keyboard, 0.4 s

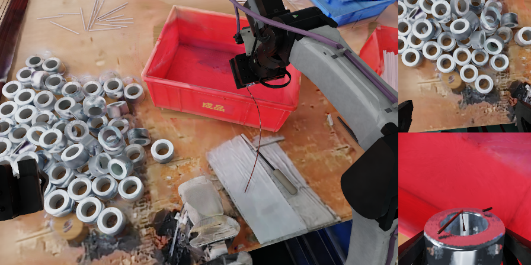R 123 516 433, -10 91 39, 96 -1 28, 60. L -282 391 119, -8 89 45, 98 -1 19, 90. Camera 702, 0 88 47, 100 0 0

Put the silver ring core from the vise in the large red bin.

R> d5 f23 w39 x41
